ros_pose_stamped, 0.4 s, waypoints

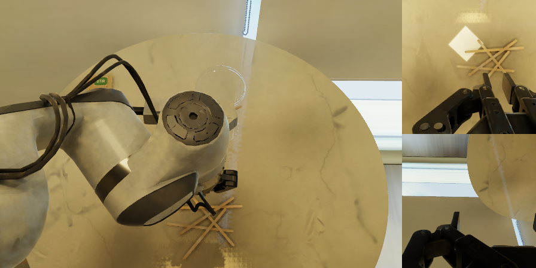R 342 -362 376, 45 1 -89, -1 100 1, 88. L 351 6 165, 19 -1 -98, -4 -100 0, 21. Camera -3 -2 958, 51 0 -86, 0 -100 0
right_pose: {position: {x: 0.3419, y: -0.3616, z: 0.3761}, orientation: {x: -0.004, y: 0.972, z: 0.004, w: 0.233}}
right_gripper: {position: 0.0876}
left_pose: {position: {x: 0.3511, y: 0.0062, z: 0.1650}, orientation: {x: 0.995, y: -0.021, z: 0.093, w: 0.001}}
left_gripper: {position: 0.0214}

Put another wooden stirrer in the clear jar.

left_pose: {position: {x: 0.3029, y: 0.0229, z: 0.1225}, orientation: {x: 0.964, y: -0.198, z: 0.176, w: 0.035}}
left_gripper: {position: 0.0221}
